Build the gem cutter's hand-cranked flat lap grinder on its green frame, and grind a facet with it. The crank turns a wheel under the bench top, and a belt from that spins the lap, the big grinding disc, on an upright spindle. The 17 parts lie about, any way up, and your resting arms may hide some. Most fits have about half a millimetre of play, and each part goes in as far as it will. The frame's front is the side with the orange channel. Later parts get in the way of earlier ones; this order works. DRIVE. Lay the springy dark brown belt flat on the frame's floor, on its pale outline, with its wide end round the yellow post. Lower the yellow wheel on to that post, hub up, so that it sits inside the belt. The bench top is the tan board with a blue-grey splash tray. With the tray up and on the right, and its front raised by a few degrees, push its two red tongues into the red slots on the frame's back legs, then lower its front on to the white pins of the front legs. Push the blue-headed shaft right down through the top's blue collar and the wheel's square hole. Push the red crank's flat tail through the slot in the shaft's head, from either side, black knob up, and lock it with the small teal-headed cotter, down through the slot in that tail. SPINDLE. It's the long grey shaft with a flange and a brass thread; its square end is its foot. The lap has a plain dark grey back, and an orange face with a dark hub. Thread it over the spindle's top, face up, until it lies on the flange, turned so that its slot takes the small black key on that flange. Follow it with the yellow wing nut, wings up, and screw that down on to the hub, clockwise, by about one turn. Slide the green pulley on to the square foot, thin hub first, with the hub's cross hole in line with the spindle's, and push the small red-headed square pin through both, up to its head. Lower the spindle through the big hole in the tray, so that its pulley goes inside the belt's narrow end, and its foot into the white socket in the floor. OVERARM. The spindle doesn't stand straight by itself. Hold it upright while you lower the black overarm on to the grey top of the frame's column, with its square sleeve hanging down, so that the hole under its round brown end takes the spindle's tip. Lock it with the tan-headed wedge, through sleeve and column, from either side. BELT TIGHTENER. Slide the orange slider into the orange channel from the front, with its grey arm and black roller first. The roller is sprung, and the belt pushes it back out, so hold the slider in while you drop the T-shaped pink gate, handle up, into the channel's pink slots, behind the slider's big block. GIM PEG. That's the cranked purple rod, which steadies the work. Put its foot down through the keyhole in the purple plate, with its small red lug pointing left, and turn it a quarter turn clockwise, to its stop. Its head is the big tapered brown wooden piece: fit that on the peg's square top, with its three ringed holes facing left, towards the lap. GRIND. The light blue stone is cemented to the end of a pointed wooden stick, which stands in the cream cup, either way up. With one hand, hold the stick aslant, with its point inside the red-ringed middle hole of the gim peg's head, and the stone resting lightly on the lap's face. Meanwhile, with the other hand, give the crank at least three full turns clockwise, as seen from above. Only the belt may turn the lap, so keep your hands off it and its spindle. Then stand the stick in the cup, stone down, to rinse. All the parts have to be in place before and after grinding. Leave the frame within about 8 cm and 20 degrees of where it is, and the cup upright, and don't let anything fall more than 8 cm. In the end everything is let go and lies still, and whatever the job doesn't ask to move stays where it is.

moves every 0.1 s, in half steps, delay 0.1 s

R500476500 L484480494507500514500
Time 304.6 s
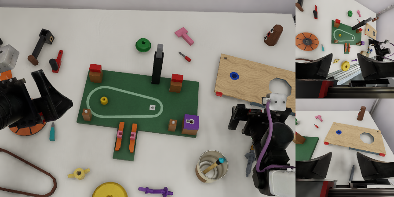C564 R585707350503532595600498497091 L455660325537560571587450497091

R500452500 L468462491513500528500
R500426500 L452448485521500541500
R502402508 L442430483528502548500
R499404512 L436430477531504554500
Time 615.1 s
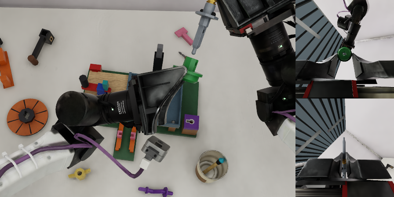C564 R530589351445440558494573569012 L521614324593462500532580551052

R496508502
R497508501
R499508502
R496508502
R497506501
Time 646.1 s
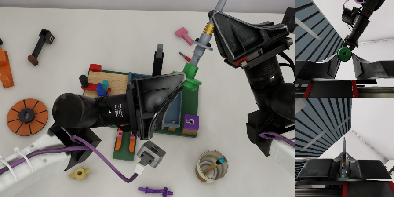C564 R530595341448432551487566574012 L521615321593464496533581549052

R483526493489502495490 L494488516503490495490
R482526495489500495490 L493486517503490495490
R479524496490498493490 L493486517503488495490
R479524496490496493490 L493486517503488495490
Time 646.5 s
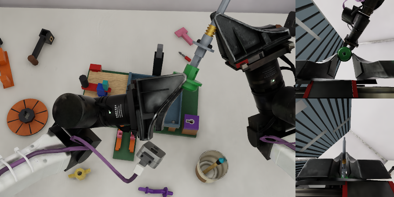C564 R531595340450431553489566575012 L521615321593464495533581548052

R479524496490496493490 L493488517503488495490
R479524496490496493490 L493486517506488494490
R479524496490496493490 L493486517506488494490
R479524496490496493490 L493488517503488495490
R482522498491496496490 L493488517505488496490
R487522498490494501490 L493486517503488495490
R490520501492492504490 L493486517504488493490
R494518501493492507490 L493486517504488493490
R491520499493490507490 L493486517506488494490
R489522495492490504490 L493486517506488494490
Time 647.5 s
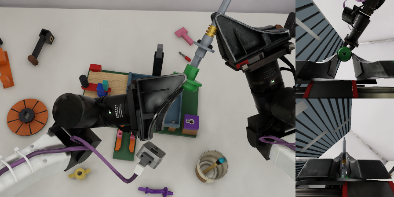C564 R531596340451430552487565575012 L521615321593465495533581548052

R486524493492492504490 L493486517506488494490
R483526489492492502490 L492486516506488494490
R482524491492490502490 L492484516506488494490
R479522491490490501490 L491482518507488493490
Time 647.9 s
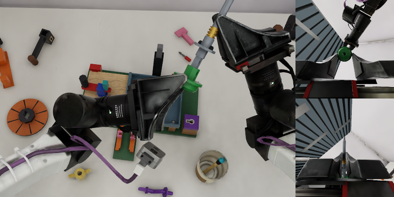C564 R532596340453429553487565575012 L521616321594465495533582548052

R478520490491490499490 L489480517507488493490
R478520490491490499490 L490480515507488493490
R478520490491490499490 L490480515507488493490
R478520490491490499490 L489480517507488493490
R478520490491490499490 L489480517507488493490
R478518490491488499490 L490480515507488493490
R480518494491492496490 L490480515507488493490
R481518497487494494490 L490480515508488491490
R484516499485496490490 L489480517508488491490
R486516503483498489490 L489480517507488493490
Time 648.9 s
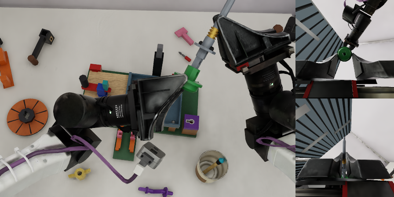C564 R532597340453429553487565575012 L521616321594466495532582547052

R486518500483498489490 L490480515507488493490
R482518498483498489490 L489480517508486491490
R480522494487498491490 L489480517508486491490
R478524490487496491490 L489480517508486491490
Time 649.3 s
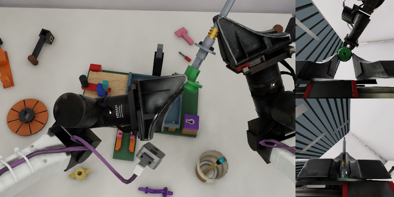C564 R533597340453431555489567574012 L521616321594466495533582547052

R478524493488496492490 L489480519508486491490
R477526494487496494490 L489480519507486493490
R479526496487496494490 L489482519507486493490
R478528497487496494490 L488482521507486493490
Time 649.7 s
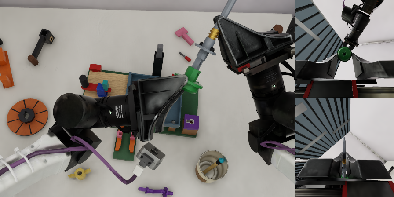C564 R533597340453431555490567574012 L521616320594465494533582547052

R478528497486494493490 L488482521507486493490
R478528497486494493490 L488482521507486493490
R476528496486494493490 L488482521507486493490
R476528496486494493490 L489482519507486493490
R479526498488492497490 L489482519507486493490
R480524501489490498490 L490482522507486493490
R482524502492488502490 L490482522507486493490
R483522503492486504490 L490482522507486493490
R484520506496484507490 L490482522507486493490
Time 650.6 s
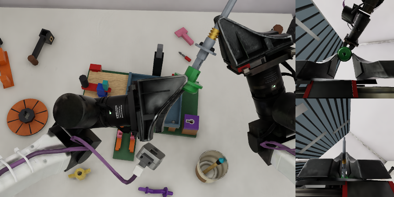C564 R533596339453431555489566574012 L521616320594465494533582547052

R486520507494484508490 L491482521507486493490
R483522503493484507490 L491482521507486493490
R482520498492486504490 L491480518508486491490
R480524494492488502490 L492480516508486491490
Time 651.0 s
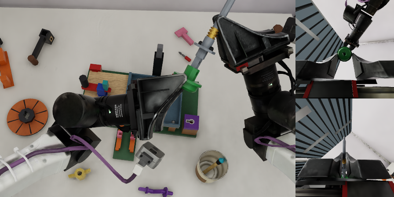C564 R532597340455428552484564575012 L521616321594466495533582547052

R478526490492488502490 L492480516508486491490
R478526490492488502490 L492480516508486491490
R477526492491488499490 L492480516508486491490
R477524492491488499490 L489478517508486491490
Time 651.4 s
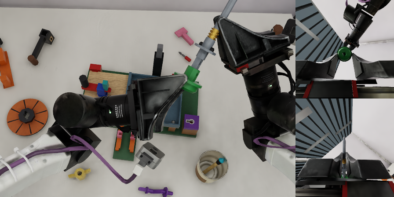C564 R533597340456427552484564575012 L521616321594466495532582547052

R474524492491486499490 L489478517508486491490
R474524492491486499490 L489478517508486491490
R474522492491486499490 L489478517508486491490
R474522492491486499490 L489478517508486491490
R474522492491486499490 L489478517508486491490
R482516495494490498490 L489478517508486491490
R487508498496494499490 L489478517508486491490
R493504500498496499514 L489478517508486491490
R497498501500498500500 L489478517508486491490
L489478517508486491490
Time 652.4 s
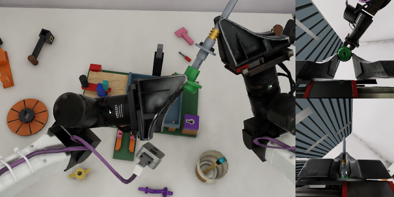C564 R533597339455426550484562577022 L521616321594466496532582547052

R500500507496500502491 L491478513510488492490
R499502509494500501489 L491480513510488492490
R499502509494500501490 L491480513510488492490
R500500507494500501500 L493482514509488494490
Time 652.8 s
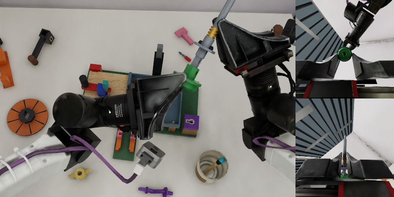C564 R533597339454426550484562577015 L521616321594465496533582547052

R500498507493500503500 L493482514509488494490
R500498507493500503500 L493482514509488494490
R500498507493500503500 L493482514509488494490
R500498507493500503500 L493482514509488494490
R500498507493500503500 L494482513509488494490
R500498507493500503524 L494482513509488494490
R500498507493500503524 L494482513509488494490
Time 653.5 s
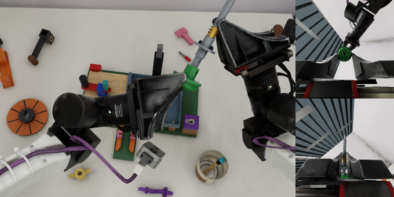C564 R532597339454426550484562577019 L521616322594465497533582547052

R502498508493500503519 L492482512509490494490
R506498513492502504500 L498486499509496497490
R507498514491502506500 L501488496509500497490
R507498514491504506500 L502488494509500497490
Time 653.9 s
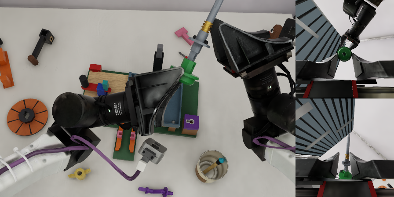C564 R532597338452427548484561577037 L520615324593463501531581549052

R508496513491504506500 L502490494508502498490
R509498511494504506500 L504494491507504500490
R515500510494506506500 L508502481508510503490
R516500513495508504500 L513506473508512503490
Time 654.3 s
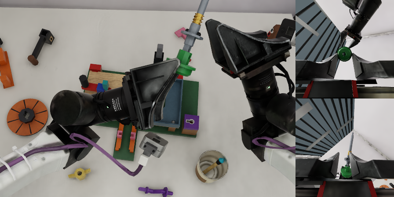C564 R531598338451427548482562576037 L518613327592461506531581551052

R514502512496508502500 L513504473508512503490
R513504513496508502500 L509500475506512502490
R513504513496508502500 L504498479506510502490
R512504515496508502500 L502498482504508501490
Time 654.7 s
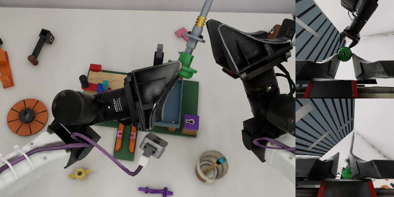C564 R531597337452427548481562576037 L519613326592462504531580552052

R512504515496508502500 L503500488
R511504512496506502500 L503502492
R508504510496504502500
R504504508
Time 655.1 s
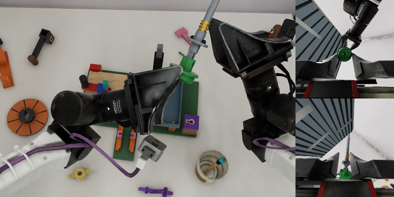C564 R531597338453427550481563575037 L519613324593463499532579552052

R504504505 L499500504
R502504504 L498500506
R502504501 L499500504
R502504501 L499500504
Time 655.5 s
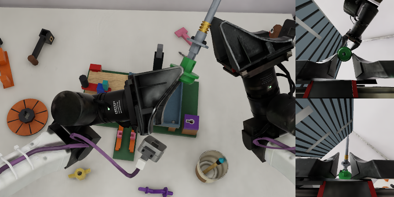C564 R532597339454427550482563575037 L519613324593463499532579552052

R500504500 L499500504
R497504501 L499500504
R497504501 L499500504
R498504499 L499500504
R498504499 L499500504
R497504501
R498504499
R498504499
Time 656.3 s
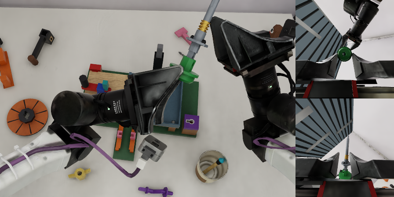C564 R532597339454427551482563575037 L519613324593462500532579552052

R497504501
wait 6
R506512492 L498476518502496501490
R513522484 L494452534503492502490
R518530476 L490430551505490503490
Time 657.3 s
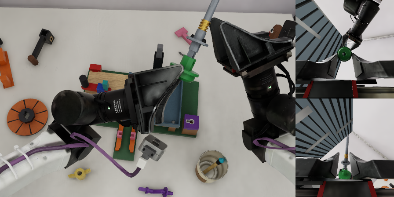C564 R532599339454428552482565574037 L519612324593462500532579552052

R524522468504502501512 L488444572506488506490
R527512460509500501512 L492474591504486512490
R525510459512500501510 L500502601502486516490
R519502467512500501500 L508522575501492517490
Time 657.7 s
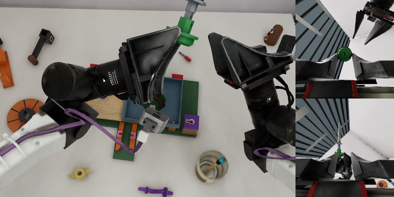C564 R535607336453430554484567572048 L517599336592461507528577557052

R499478490513500492500 L506522571502494516490
R480454508514502483500 L499514569507494514490
R468434522515502474500 L495504583511492512490
R471442526514504476500 L493506568509492511490
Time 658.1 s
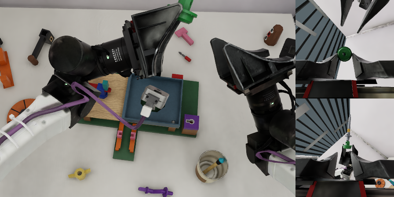C564 R534603335450429550486564576048 L517600348593466511522579558052

R466454537509504472500 L493516568507494512490
R462464547505506467500 L496520567507496512490
R456452552507506464500 L494514580511494512490
R466458540507506471500 L492516567509494511490
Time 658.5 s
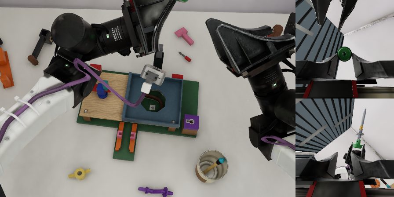C564 R530596338443432547492561579048 L516600358594468515518579559052

R468460534508506469500 L491524568508496510490
R465464534507504468500 L491524568509496511490
R459450535509504465500 L488518579512496511490
R468460527507504471500 L488518564511496509490
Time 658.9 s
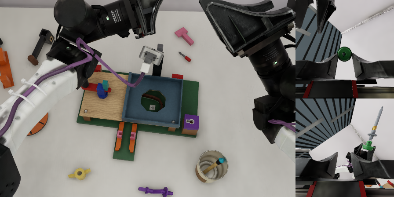C564 R525587343434438543501556583048 L514602371594470518512577562052

R478482519504504479500 L487526566511496509490
R487504516500504486500 L489526567513498509490
R492506516498502492500 L488522579519498508490
R495498511 L486522565514498507490
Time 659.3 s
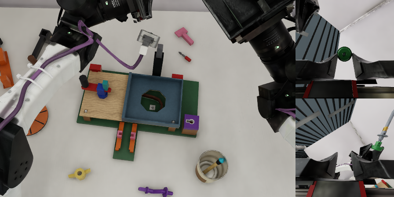C564 R523586344430443543506555583048 L513603383594471520509575566052

R496494509 L489528567524498504490
R498492506 L493522565535500502490
R501492503 L504500537551502496490
R501492498 L506496509558504493490
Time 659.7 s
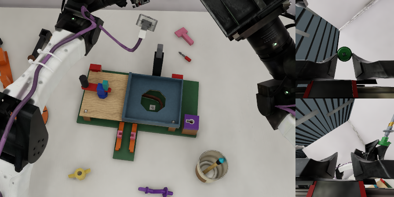C564 R522586345429444544508555583048 L512606393593469519509569571052

R501496498 L509486468558504488490
L510458435566506484490
L506442408568508481490
L509440393570508477490
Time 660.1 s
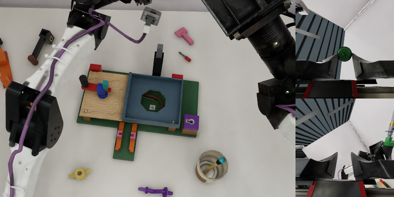C564 R522585345430444543508554583048 L513604393591459509514549586052

L509452389565510478490
L508468397557508480490
L503482416544506484490
L498492434535504487490
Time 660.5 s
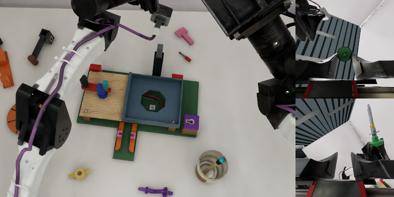C564 R522585345429444543508555583048 L515596379586450493522525594052

L497498447528502490490
L498502460523502491490
L501506469518502495490
L504510476512502496490
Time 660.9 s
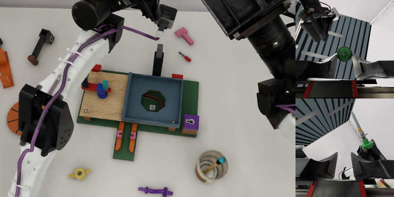C564 R522585345429444543508555583048 L514593370583446484525510596052

L505510482509502497490
L506512484508500498490
L508512488507500497490
L508512491506500499490
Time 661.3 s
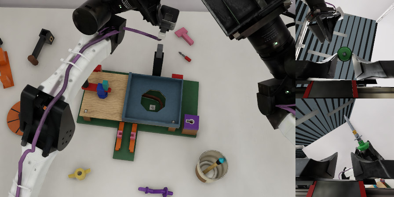C564 R522585345429444543508555583048 L514592366580444479526502596052

L508514498
L507514504
L506516509
L507516512
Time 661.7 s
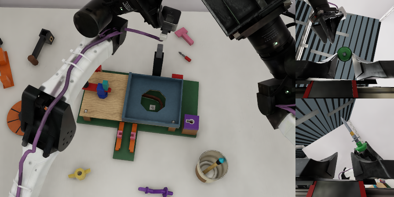C564 R522585345430444543508554584048 L514591364580444477527499596052

L508516513
L508516513
L508516513
L508516513
L507516514
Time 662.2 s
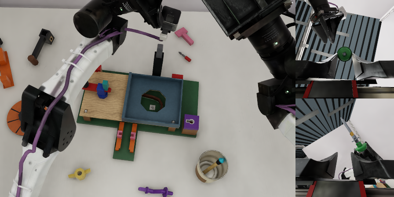C564 R522585345430443543508554584048 L514592364580444477527498596052

L507514512
L507512512
L504508508
hold
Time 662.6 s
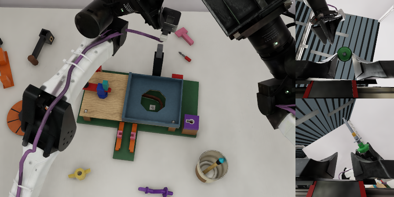C564 R522585345430443543508554584048 L515594365580445478526500597052

hold
L498494499
L498494496
L498494496
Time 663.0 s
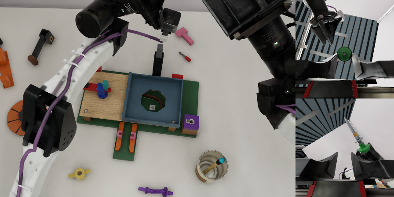C564 R522585345430443543508554584048 L515594366581445479526501597052

L498494496
L498496496
L498494496
L498494496
L498496496
L498496496
L498496496
L498496499
R507488522501510488500 L498496499
R514478541501518477500 L498496499
R522496560502526465500 L499496497
R529522568502530458500 L499496497
R522540553500524464500 L498496496
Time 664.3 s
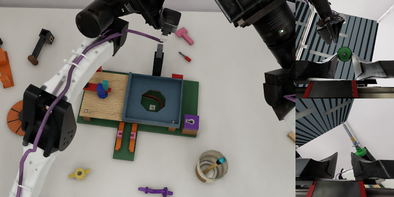C564 R526583351429449549521551583048 L515594366581445479526501597052

R517562554497520464500 L498496496
R518568553500518464500 L499496497
R523568552503518463500 L498496499
R528576552503518463500 L498496499
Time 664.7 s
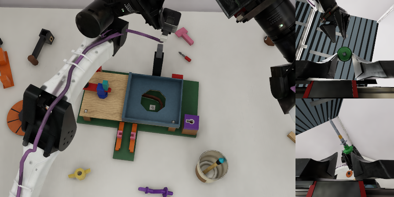C564 R529592360427461557536548580048 L515594366581445479526501597052

R527584549502516465500 L498496499
R525592548502514465500 L499496497
R519576537499510473500 L498496496
R519578537499508473500 L498496496
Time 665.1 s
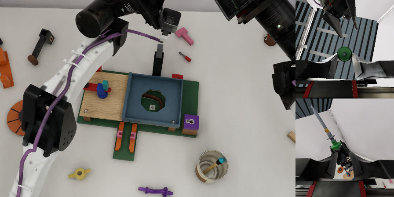C564 R533603367427471562549541577048 L515594366581445479526501597052

R520580535501508474500 L497496498
R526590537502508472500 L498498499
R521574531501506477500
R522574529503506478491
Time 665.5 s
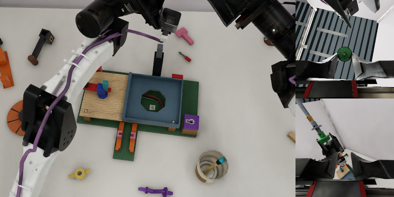C564 R536613372427478565555537575048 L515594366581445479526501597052

R521570526506506477491
R527580528505506474493
R522564524506504480500
R523566523506504480500
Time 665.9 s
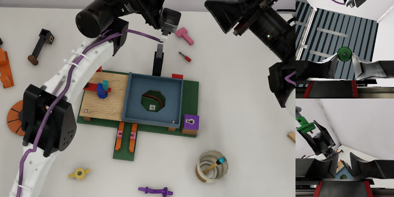C564 R540626377427487568561533572041 L515594366581445479526501597052

R523566520508502481500
R526574522510504478500
R522558517509502482500
R521562516508502481500
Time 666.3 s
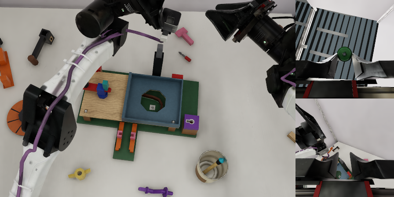C564 R544638380428494569565529570041 L515594366581445479526501597052

R522560514509502482500
R525570517512502479500
R520558513509500482500
R520564513508500484500
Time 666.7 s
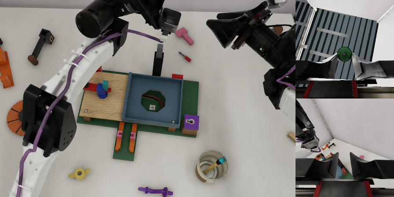C564 R546647382429498570568524569041 L515594366581445479526501597052

R521562509509500482500
R522572510511500481500
R519560508510500485500
R519562508510498485500
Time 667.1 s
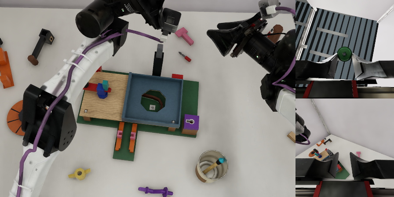C564 R550661385430504571570519568041 L515594366581445479526501597052

R518564505510498485500
R520570506511498483500
R517556504510498485500
R515560503510498485500
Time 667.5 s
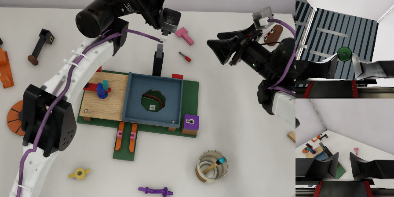C564 R552671386430507571571516568041 L515594366581445479526501597052

R513560502512496486500
R516572501513496484500
R514560500509496487500
R513562499509498487500
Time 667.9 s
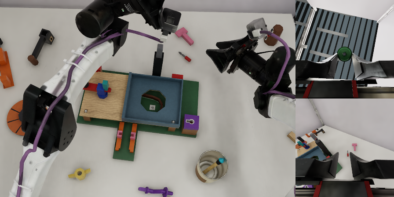C564 R554683386431511571572512568041 L515594366581445479526501597052

R510556499512496486500
R508568498513496484500
R508560498511496488500
R503562499508496488500
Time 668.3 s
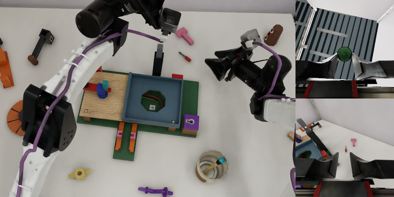C564 R555697386431516571573508568041 L515594366581445479526501597052

R498558503511496488500
R494560506513496487500
R493554503511496491500
R488540511511496491500
